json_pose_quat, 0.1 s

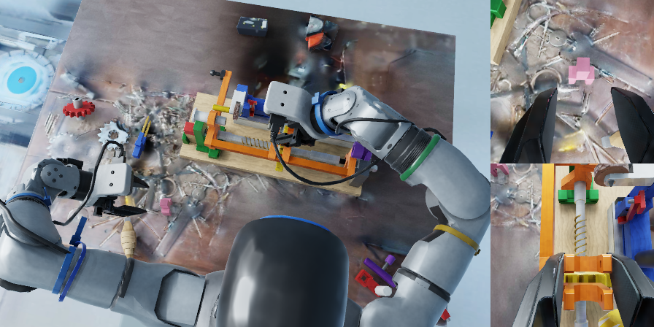R 298 41 142, 3 60 -80, 100 -4 0, 32. L 155 256 74, 12 -71 -70, -98 -18 1, 41. Camera -1 41 859, 31 6 -95, 19 -98 0
{"right": {"position": [0.298, 0.041, 0.142], "rotation": [0.220, -0.685, -0.655, -0.230], "gripper": 0.032}, "left": {"position": [0.155, 0.256, 0.074], "rotation": [0.254, 0.708, -0.590, 0.295], "gripper": 0.041}}

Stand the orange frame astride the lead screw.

{"right": {"position": [0.299, 0.040, 0.145], "rotation": [0.221, -0.682, -0.656, -0.236], "gripper": 0.017}}
